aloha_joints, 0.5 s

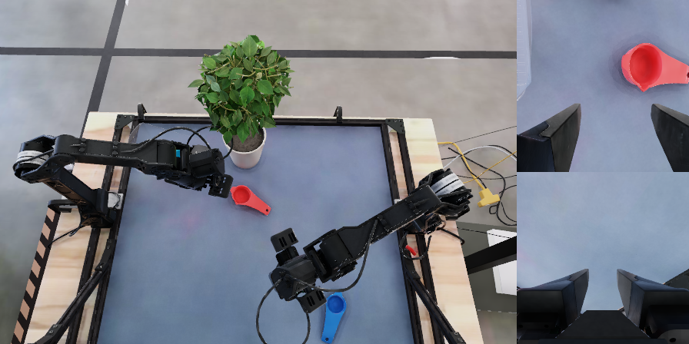R joints 28 106 86 -49 12 -3, -168 -65 147, 2 40 -91, -87 -44 -22, 29. L joints 7 88 64 -49 -9 -64, 68 136 136, 20 -30 -93, -32 -92 22, 49. Camera -314 1 1035, 43 0 -90, 2 -100 1
[0.118, 1.536, 1.118, -0.850, -0.163, -1.112, 0.62, 0.491, 1.847, 1.504, -0.864, 0.218, -0.058, 0.37]

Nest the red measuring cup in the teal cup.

[0.058, 2.086, 1.739, -1.143, -0.128, -2.084, 0.63, 0.491, 1.847, 1.504, -0.864, 0.218, -0.058, 0.38]
